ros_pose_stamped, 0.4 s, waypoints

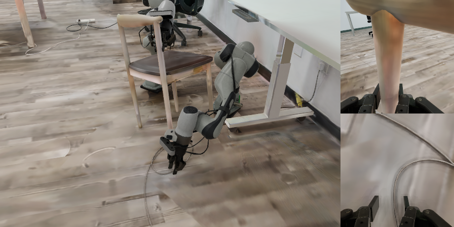R -753 -339 21, -26 12 -96, 43 90 -1, 44. L -620 -172 600, -84 -42 -33, -42 90 -9, 31. Camera -1655 -947 1107, 68 47 -56, 57 -82 0
right_pose: {position: {x: -0.7534, y: -0.3389, z: 0.0211}, orientation: {x: -0.220, y: -0.964, z: -0.029, w: 0.143}}
right_gripper: {position: 0.0440}
left_pose: {position: {x: -0.6200, y: -0.1717, z: 0.5996}, orientation: {x: 0.152, y: -0.802, z: 0.160, w: 0.555}}
left_gripper: {position: 0.0306}

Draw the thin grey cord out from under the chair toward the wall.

right_pose: {position: {x: -0.7582, y: -0.3354, z: 0.0037}, orientation: {x: -0.221, y: -0.962, z: -0.038, w: 0.157}}
right_gripper: {position: 0.0441}
left_pose: {position: {x: -0.6200, y: -0.1718, z: 0.5997}, orientation: {x: 0.152, y: -0.802, z: 0.159, w: 0.555}}
left_gripper: {position: 0.0002}
